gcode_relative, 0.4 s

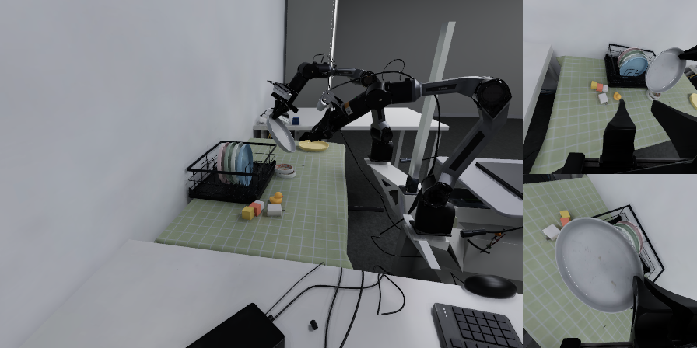R 487 -137 306, 56 14 -82, 70 -62 36, 4. L 338 163 317, 70 -36 -61, -27 -93 24, 47. Camera 404 1121 576, 10 -92 -39, -99 -11 0

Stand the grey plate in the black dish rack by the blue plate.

T1 G91 G1 X33.8 Y22.4 Z20.1 A-25.8 B-10.3 C7.2 S0.0
T2 G91 G1 X-63.6 Y76.3 Z-21.7 A4.3 B-3.6 C10.4 S75.8
